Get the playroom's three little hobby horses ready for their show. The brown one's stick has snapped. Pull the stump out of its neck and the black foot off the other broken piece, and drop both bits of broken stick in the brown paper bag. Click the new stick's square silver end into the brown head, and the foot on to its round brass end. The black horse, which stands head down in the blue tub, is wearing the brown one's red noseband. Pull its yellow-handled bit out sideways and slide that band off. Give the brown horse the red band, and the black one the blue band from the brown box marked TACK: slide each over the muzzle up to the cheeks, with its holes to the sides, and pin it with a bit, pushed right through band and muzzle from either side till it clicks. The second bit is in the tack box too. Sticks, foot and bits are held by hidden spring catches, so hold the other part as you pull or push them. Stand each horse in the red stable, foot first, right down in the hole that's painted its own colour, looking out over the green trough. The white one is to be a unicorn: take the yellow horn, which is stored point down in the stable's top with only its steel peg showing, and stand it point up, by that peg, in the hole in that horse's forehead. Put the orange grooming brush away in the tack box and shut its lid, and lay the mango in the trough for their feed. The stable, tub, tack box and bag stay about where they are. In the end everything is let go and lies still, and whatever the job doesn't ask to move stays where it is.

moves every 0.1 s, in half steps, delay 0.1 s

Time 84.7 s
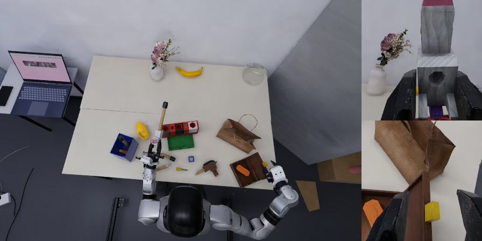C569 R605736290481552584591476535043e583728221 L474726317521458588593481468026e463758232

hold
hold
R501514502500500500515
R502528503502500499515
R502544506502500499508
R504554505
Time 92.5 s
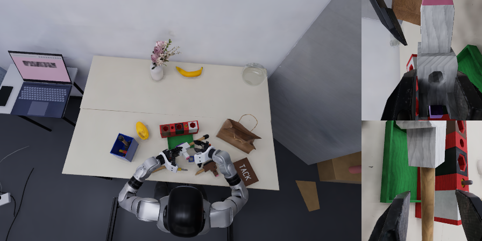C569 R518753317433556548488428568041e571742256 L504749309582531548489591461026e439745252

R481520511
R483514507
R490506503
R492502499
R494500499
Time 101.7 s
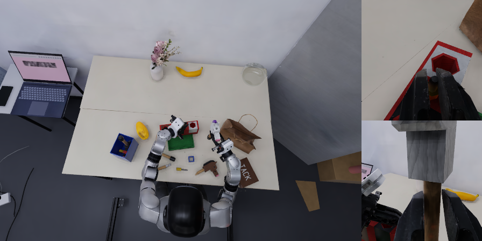C569 R537719327448485584585500553015e558752254 L512748346572540556561499421008e464740279

R452498547497502502490 L495436496
R452504552 L493438493502500499493
R450514556 L487468475506498488493
R450518556 L479494458510496480493
R453522554498500494490 L472528431516484461493
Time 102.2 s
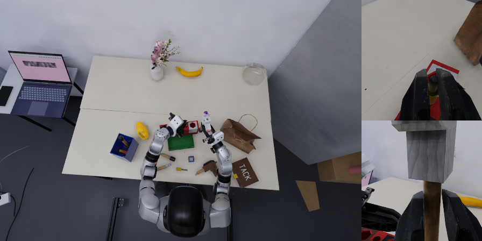C569 R526719338448485584585503552015e552750262 L510741342574535557562497422008e463742275

R456520552500500493490 L467550413518476447493
R465512540501500492490 L467562413513470443493
R471508531503500493490 L474574420501472450492
R481502519 L487562448494478468492
R485498513 L495542466494486482491
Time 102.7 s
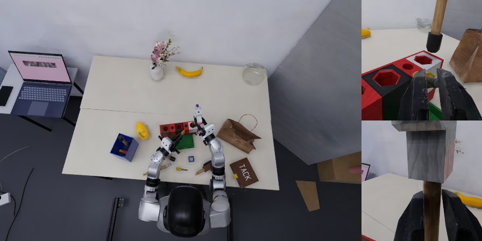C569 R519723347448488585585501553015e548748266 L503751326565499576574477437008e465758250

R491494504 L501516484500494493492
R494492502 L504502492502498496493
R494490499 L506504495500502500493
R494490499 L506506495
R494490499 L505506494
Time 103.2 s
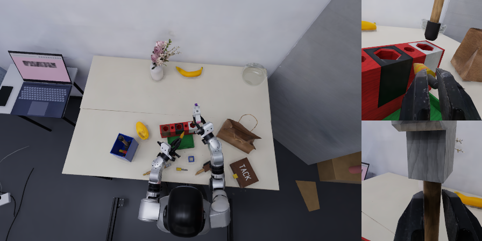C569 R519724348448488585585501552015e548747267 L502752325562497578575476439008e467759244

R494490499 L508504494
R496492501 L506504495
R497494500 L505504496
L500504497
hold
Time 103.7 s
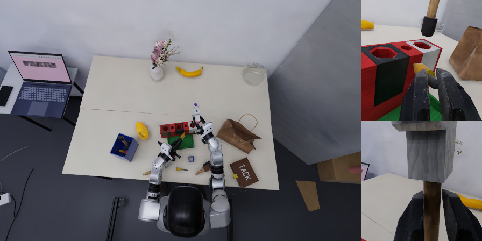C569 R518723348448488584585499552015e547747267 L503753325563498577575475438008e467759244

hold
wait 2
R497500500502500503490
R496500501502500506490
R498504501
R502514503
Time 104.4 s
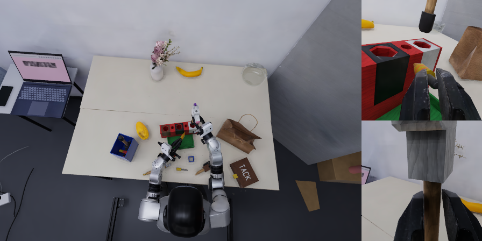C569 R517722347448485584585500553015e547747267 L503753325563498577575475438008e467759244

R504518502
R503524500
R503528500
R500530500
R498532501
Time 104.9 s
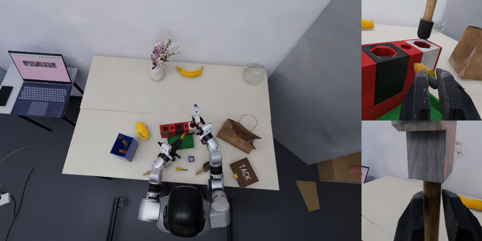C569 R518725348449485585585501552015e546748266 L503753325563498577575475438008e467759244

R498532501
R498536501
R499540498
R498552497501500502490
R498572497500500500490
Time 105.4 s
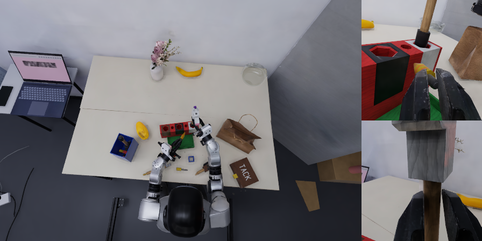C569 R518730348449482584586500552015e545750264 L503753325563498577575475438008e467759244

R501584494502500499490
R497570490510500500490
R497564490510500500490
R500560490507500500490
R501546492
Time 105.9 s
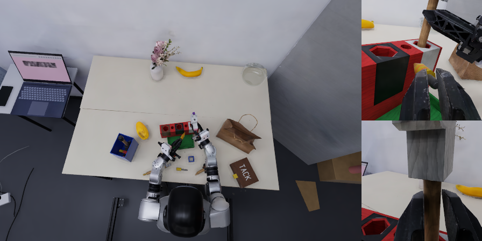C569 R518746346449479584586498552015e543751262 L503753325563498577575475438008e467759244

R501534494503500500490
R499518496
R500512497
R499506498
R499506498
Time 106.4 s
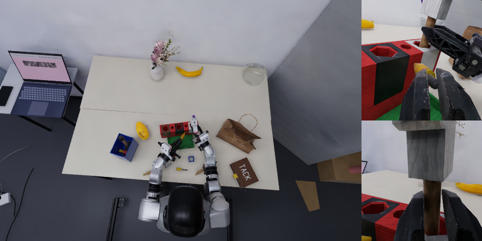C569 R518750345449477583586497551015e543751263 L503753325563498577575475438008e467759244

R499506498
R499504498
R499504498
R499504498
R499504498
R499504498
R499504498
R499504498
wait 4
R500502500500500500530
R500502500500500500530
R501500502500500500523
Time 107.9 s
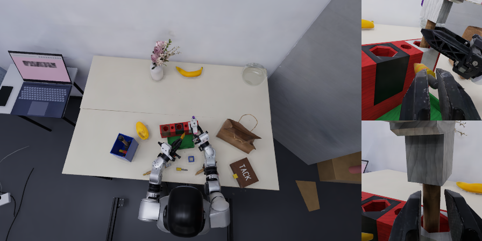C569 R518751345449478583585497552039e543751263 L503753325563498577575475438007e467759244

R501496502503500500505
R501496502
R501496502
R501494502
hold
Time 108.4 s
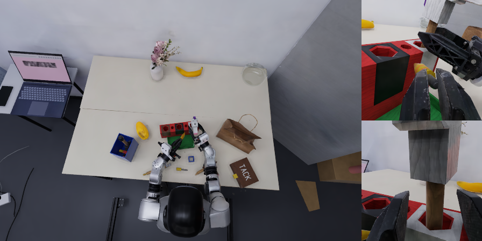C569 R518751345449478583585497552043e543751262 L503753325563498577575475438007e467759243

hold
R505498494 L500498497
R509500486 L498498494
R521496460497500502500 L494494482
R530494439495500504500 L493488473
R530472412489494518500 L493482463505512494493
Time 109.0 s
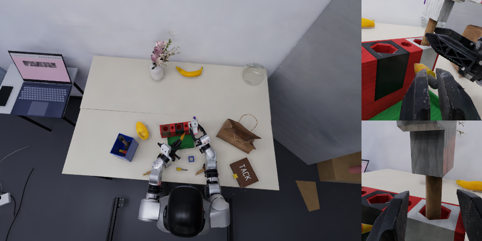C569 R521752339450479584586499551043e544754255 L502753322563499578575475439007e466759242

R522454400482488530500 L494476458508522487493
R512440397474474549500 L501460454515540477493
R507436404467464561500 L504446455521550468493
R508444423465450567500 L515428459525558462493
R513454436467442571500 L522416462525560460493
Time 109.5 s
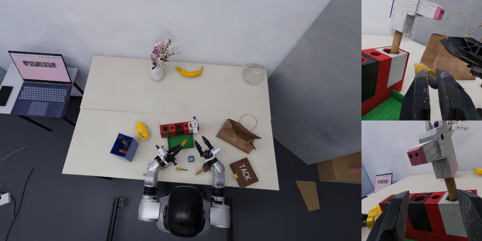C569 R525741319443477579570537561043e549758239 L504745313581480554549473417007e463759243

R510460446472432570500 L530404470528558460493
R506458446476428569500 L531402478528556460493
R501464450482434557500 L527418490524546465493
R499468454486444549500 L520436498520538470493
R500478466491462531500 L511462505513524481493
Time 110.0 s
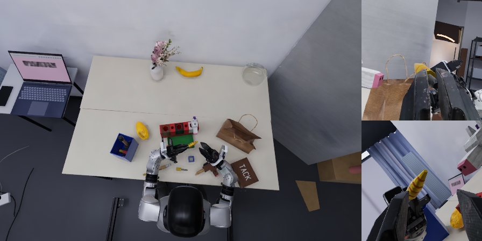C569 R525732309426456551512566574043e556756242 L511725308586450513506486401007e464757256

R501486477492476520500 L504478505508514487493
R503494488495488511500 L500490503504506492493
R505500494496496505500 L500492503501502494493
R505502496 L498492501
R505502496 L498492501
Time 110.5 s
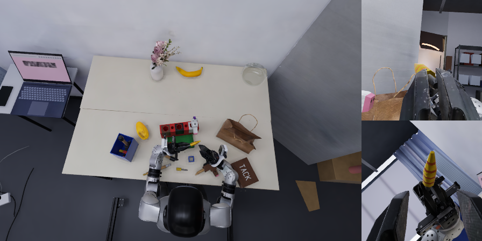C569 R524730306425451544498568573043e557756243 L512723309584445506500489401007e466755261

R506504498 L498492501
R506504498 L498492501
R504504499 L498492501
R504502499 L498494501
hold
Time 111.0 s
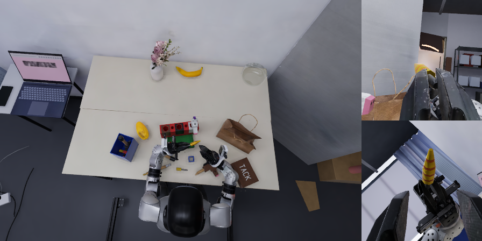C569 R525730306425451544498569573043e557755243 L512723309583445506500489401007e466755261

hold
hold
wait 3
R486490508500496503493
R472480516501494504493
R455470523502494506495
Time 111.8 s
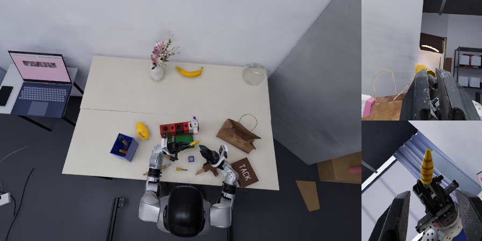C569 R523729307425450544497569573037e556755244 L512722309583444506500489401007e466755261

R448468523501494504500
R454472521
R462476515
R474484509
R479488505
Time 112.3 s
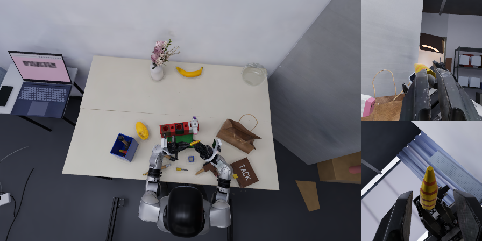C569 R516724312425449543495569572036e552755250 L512722309583444506500489401007e466755261

R486490501
R489492498
R492494496
R492492496
R492492496
R493494497
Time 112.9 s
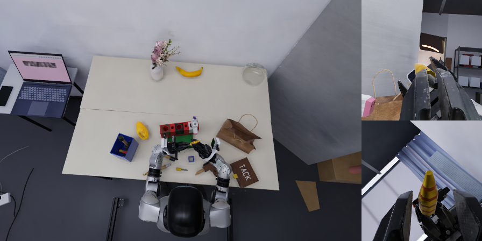C569 R514723313425450543494569572036e551755251 L512722309583444506500489401007e466755261

R495496496
R496496498
hold
hold
hold
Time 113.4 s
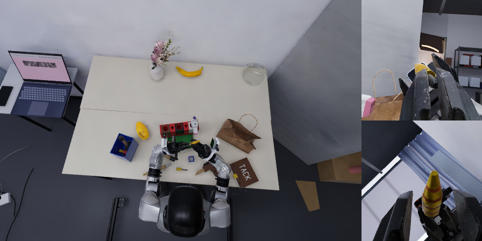C569 R514723312425449542494568573036e551755251 L512722309583444506500489401007e466755261

hold
R500500500500500500464
R500500500500500500464
R500500500500500500478
R500502500500500500486
R500502500500500500486
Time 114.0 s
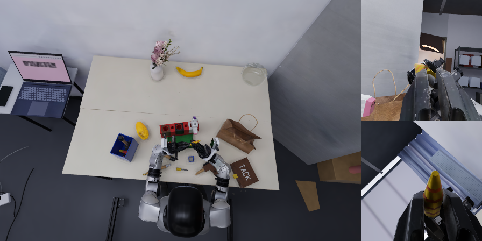C569 R514722312425449541494568573015e551755251 L512722309583444506500489401007e466755261

R500500500500500500486
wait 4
L500502500500500500522
L500502500500500500522
L500502500500500500516
hold
hold
hold
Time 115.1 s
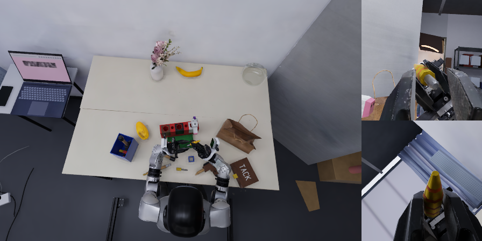C569 R514722312425449541494568573015e551755251 L512722309583444506500489401027e465755261

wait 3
L493498500
L483496500
L466496515497496502500
L453494527495490506500
R504500502498502497490 L464502566482474516500
R508500504498502494490 L477510598472462523500
R525496511500504483490 L487524625462448530500
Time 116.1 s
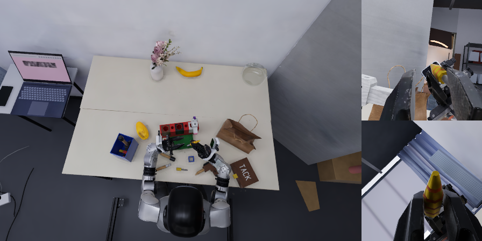C569 R514723312424450542495569572015e553754252 L505722319585452521513482403027e462753264

R539490519501506474490 L485540639457440536500
R556484526499512461490 L470550638450432536500
R566482529498516452490 L452556634447430536500
R568476529499522444490 L427564617444428536500
R564474527499524441490 L410566605444426536500
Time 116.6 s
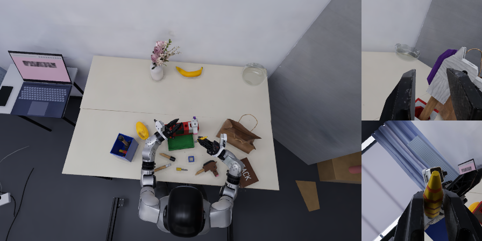C569 R525719317416476548523565572015e563747257 L499732347571491570562461432027e462748271

R552472524502530442490 L393576580439426535500
R544472523505532442490 L384578562436426534500
R528478522507536445490 L381584530431430535500
R523484525509538444490 L381586507430432536500
R512496531511540447490e517464513 L388584478427436538500
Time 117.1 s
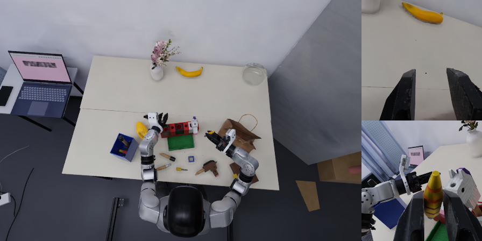C569 R532714322426510567564543564015e571736263 L476748359522543588593465494027e464742278

R510506537513542446490e511470512 L395580458426440541500
R503516545515544452490 L405568433424446545500
R501518549517542455490 L413558417421450548500
R506520545516538464490 L432538416430460543500
R512516541513534471490 L445526421439468539500
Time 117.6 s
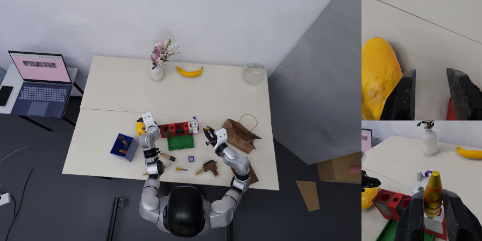C569 R530719330453526584588509546015e571733267 L457761347472581551591505541027e471734284

R512508531510524483490 L462512444460480529500
R515502524507518490490 L476504463472488520500
R516494515506512495490 L485496483487496512500
R515490511506508498490 L494494495496500508500
R514488509506506501490 L496492501
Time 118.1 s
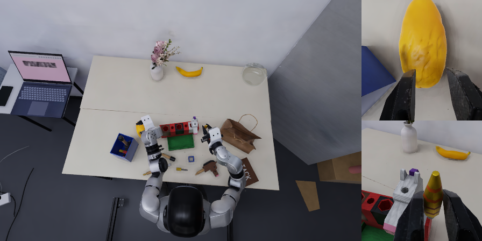C569 R530722333463527589592499539015e568733268 L453764339459586531585524546027e474730286

R514488509504506502490 L497490502
R515490507504506502490 L497490502
R515490507503508500490 L496490501
R515490507503506500490 L496492501
R511494505 L497494502
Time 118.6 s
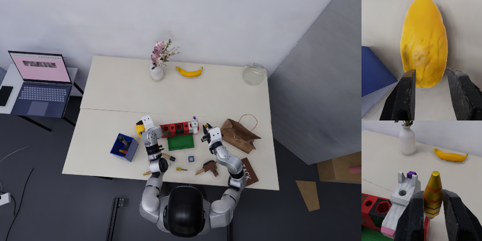C569 R531720334465526590593498537015e568733269 L452763339457585532585526546027e475730286

R504498502 L498496501
hold
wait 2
R486496505498504501490
R471494508498510501490
R458498511496510501490
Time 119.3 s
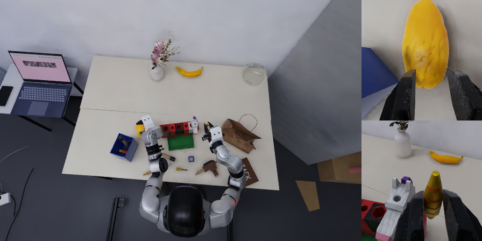C569 R530718335468524592594499533015e566733270 L452763339457584532585526546027e475730286

R459506508494510499490
R467506509494508499490
R470506507496506498490
R476504505496504498490
R480502502
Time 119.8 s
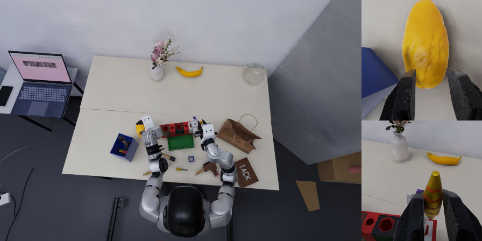C569 R524718338475526593597500526015e559733275 L452763339457584532585526546027e475730286

R480504502497502500490
R480508502497502500490
R478510504499502498490
R482508503500502500490
R487504502
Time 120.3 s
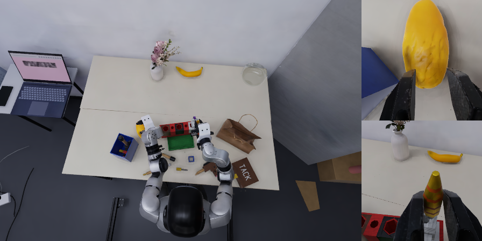C569 R521719338477527593597501524015e555733277 L452763339457584532585526546027e475730286

R492502499
R494502499
R494502499
R494502499
R493502497
R494500499
R496500498
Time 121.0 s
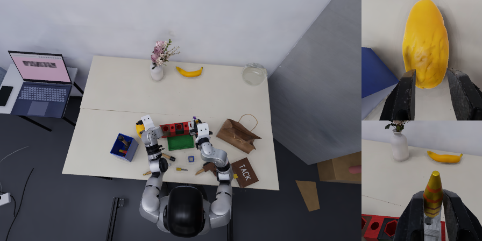C569 R520719339477527593597501524016e555733277 L452763339457584532585526546027e475730286

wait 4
R497502500500500497490
R497506500499500496490
R498506501
R500504500
R501510502
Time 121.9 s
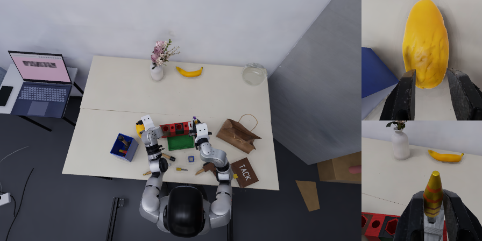C569 R519720338477528593597500524016e554734277 L452763339457584532585526546027e475730286

R502514503
R501512502
R501512502
R502514503
R502512503
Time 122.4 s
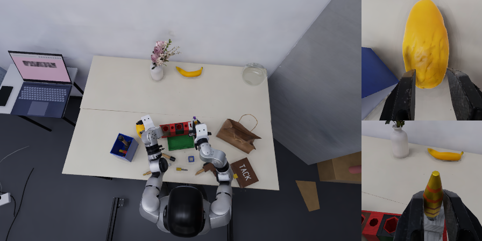C569 R519723339477528593597499524016e555735276 L452763339457584532585526546027e475730286

R502512503
R504514502
R504512502
R504504502
R504500502
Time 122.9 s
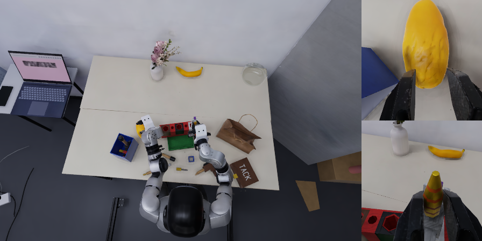C569 R519725339477528593597499524016e555736275 L452763339457584532585526546027e475730286

R506500501
R506500501
R506500501
hold
hold
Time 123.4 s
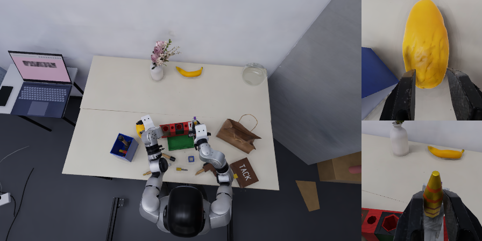C569 R519725339477528593597499524016e555736275 L452763339457584532585526546027e475730286

hold
hold
hold
hold
hold
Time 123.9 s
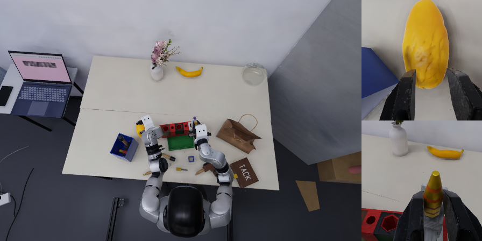C569 R519725339477528593597499524016e555736275 L452763339457584532585526546027e475730286

hold
hold
R500500500500500500514 L500500500500500500540
R500500500500500500512 L500500500500500500540
R500500500500500500509 L500500500500498500540
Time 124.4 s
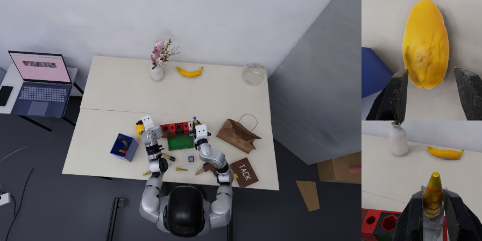C569 R519725339477528593597499524026e555736275 L452763339457584532585526546061e475730286

L500500500500500500522
L500502500500500500510
hold
hold
hold
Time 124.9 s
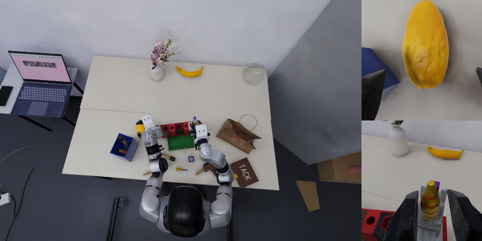C569 R519725339477528593597499524026e556737274 L452762339457584532585526546082e474731286

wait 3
R501500494 L496506501503498500500
R502500489 L492512503508496501500
R508500470500498500500 L484520509515496504500
R513502453500496500500 L481524514521496505500
R525498432501488502500 L481524519517498503500
R536496420503482500500 L481518521513498501500
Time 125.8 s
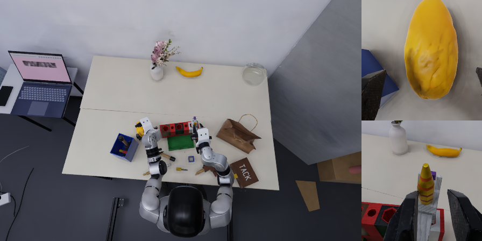C569 R523725332476527593597500525026e560739270 L448768339453580537583525551082e472735283

R548492413506472501500 L484520522506498501500
R553490410508464504500 L486528515
R557486412511460505500e583502390 L485530513
R558484413512460506500e569498381 L483526515
R552480432512468503500 L485524513
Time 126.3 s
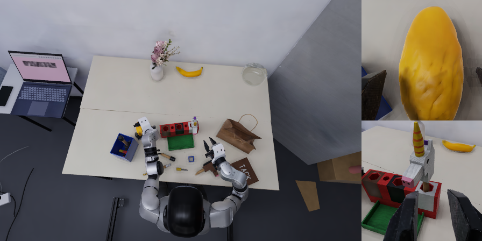C569 R535726313453525585588501548026e573741253 L445774343453580539582524551082e469736283

R544476448512474506500 L489516513
R530482470510484503500 L491510509
R524490482506492501500 L495504506
R513496493 L496498505
R509500499 L498496504
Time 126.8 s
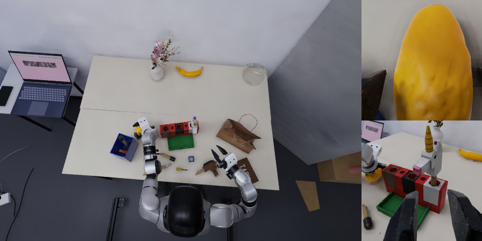C569 R541723305442518579581500559026e578741240 L444777344453580538583524551082e467734284

R506504501 L497494502
R506506501 L497494502
R506506501 L497494502
R506506501 L498494501
R504504499 L500496503
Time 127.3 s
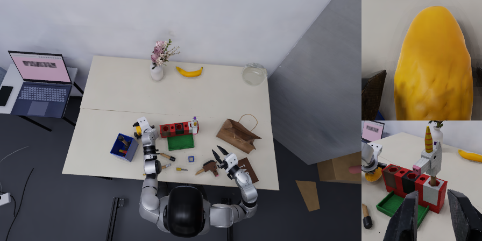C569 R541723305442518579581500559026e578741240 L444777345453579539582524551082e467734284

hold
hold
hold
hold
L499502498500500500460
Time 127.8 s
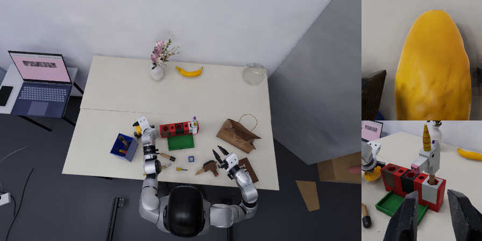C569 R542723305442518580581500559026e578741239 L444776345453579539582523552082e467734284

L500502500500500500460
L500500500500500500460
L499500498500500500460
L499500498500500500460
L500500500500500500460
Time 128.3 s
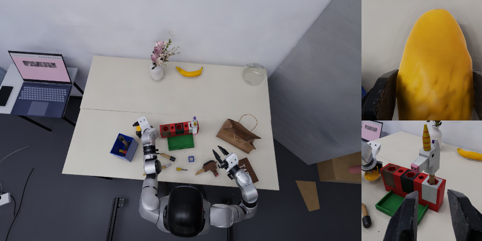C569 R542723305443518580581500558026e578741239 L444776345453579539582523552058e467734284

hold
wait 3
L502492499
L502484499
L505456494
L510434493503502500490
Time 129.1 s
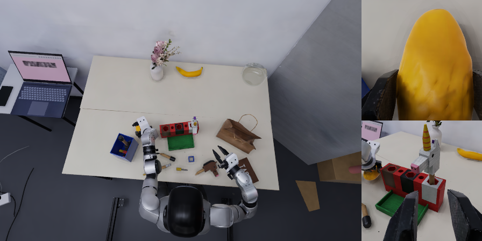C569 R542723305443518580581500558026e578741239 L443774344452579538582525552058e468735283

L527406486517508507490
L540392476531512515490
L561380461549522526490
L571374451559528536490
L585382440562546544490
